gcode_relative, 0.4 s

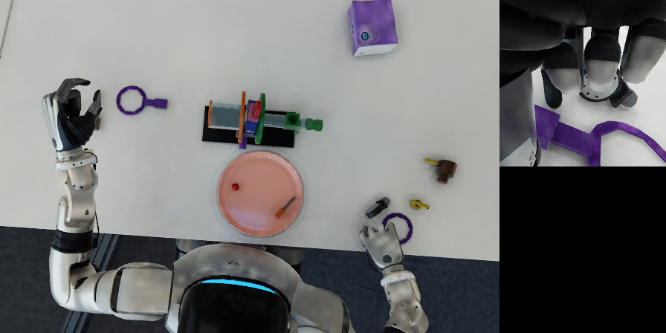R 113 -290 11, 13 -20 -97, -88 -48 -2, 37, tips -14 -73 126, -14 -122 125, -1 -82 78, 13 -84 74, 29 -88 66. L 306 279 267, 79 -61 4, 49 66 57, 15, tips 22 76 131, 19 104 129, 20 80 83, 32 82 74, 44 86 63. Camera 132 -11 899, 12 2 -99, 13 -99 0

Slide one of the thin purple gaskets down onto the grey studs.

T1 G91 G1 X-0.7 Y0.0 Z0.4 A0.2 B0.1 C0.3 S0.0
T1 M100 (thumb) 3.2 -8.3 -2.3
T1 M100 (index) 1.9 8.2 -1.7
T2 G91 G1 X0.0 Y0.0 Z0.0 A0.0 B0.0 C0.0 S18.5
